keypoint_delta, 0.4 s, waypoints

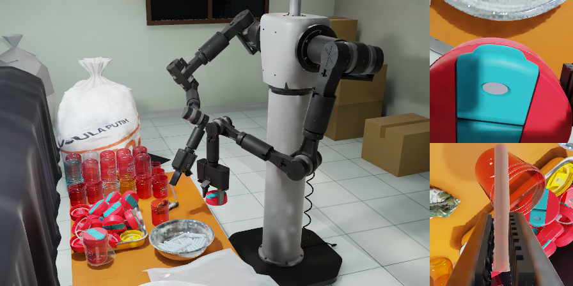R -171 813 1755, -45 85 -29, -25 -43 -87, 9. L -8 822 1629, 0 100 0, -70 0 72, 79. Camera 987, 0 34 94, 100 0 0

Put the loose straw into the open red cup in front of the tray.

R471483490500496486534512493 L500500500511500489489500511
